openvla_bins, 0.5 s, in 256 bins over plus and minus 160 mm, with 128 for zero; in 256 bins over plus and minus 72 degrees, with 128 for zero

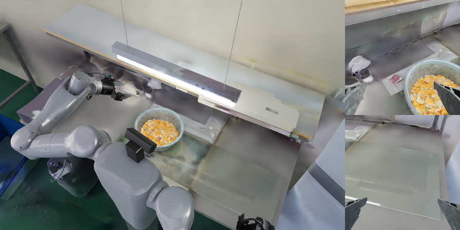R 335 420 1150, 25 -24 94, 95 22 -20, 82. L -235 -120 1411, 70 3 71, 50 70 -52, 83. Camera 1325, 0 -62 -78

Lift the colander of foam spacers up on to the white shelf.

128 128 128 128 128 128 254 140 136 142 132 124 138 255
